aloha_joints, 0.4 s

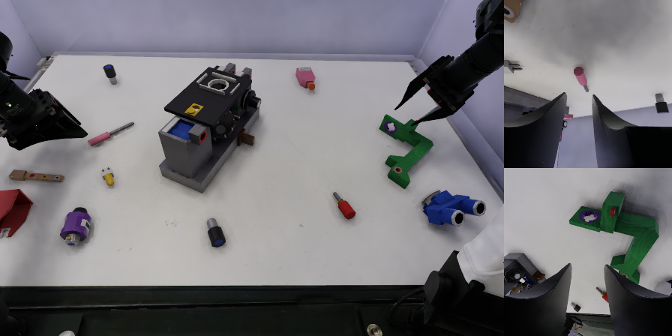R joints -20 109 88 -53 -16 32, 390 -384 101, 35 16 -92, -70 -61 -37, 43. L joints 13 107 74 -52 14 -115, 381 322 59, 16 -21 -96, 79 61 -1, 34. Camera -85 -25 483, 64 -4 -76, -3 -100 3
[0.229, 1.864, 1.297, -0.899, 0.249, -2.012, 0.38, -0.357, 1.903, 1.538, -0.921, -0.279, 0.552, 0.48]

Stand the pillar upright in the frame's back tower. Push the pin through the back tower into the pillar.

[0.229, 1.865, 1.304, -0.916, 0.250, -2.012, 0.39, -0.406, 1.958, 1.568, -1.070, -0.185, 0.473, 0.48]
